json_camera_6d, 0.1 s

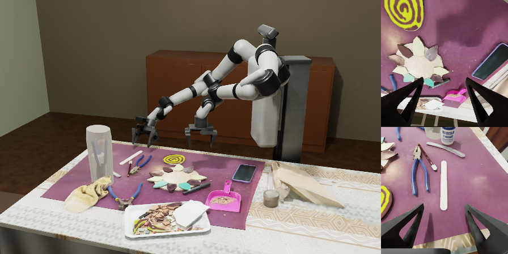R -249 83 2036, -35 86 -38, -88 -16 44, 89. L 45 81 1774, 0 95 31, 100 -2 7, 89. Camera 820, 0 -94 -34
{"right": {"position": [-0.249, 0.083, 2.036], "rotation": [-0.311, -0.492, -0.813, -0.884, -0.163, 0.437], "gripper": 0.089}, "left": {"position": [0.045, 0.081, 1.774], "rotation": [-0.078, -0.312, 0.947, 0.997, -0.022, 0.075], "gripper": 0.089}}

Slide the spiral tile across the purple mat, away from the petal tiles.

{"right": {"position": [-0.249, 0.083, 2.036], "rotation": [-0.311, -0.491, -0.814, -0.885, -0.164, 0.436], "gripper": 0.089}, "left": {"position": [0.014, 0.077, 1.792], "rotation": [-0.002, -0.296, 0.955, 1.000, 0.012, 0.006], "gripper": 0.089}}
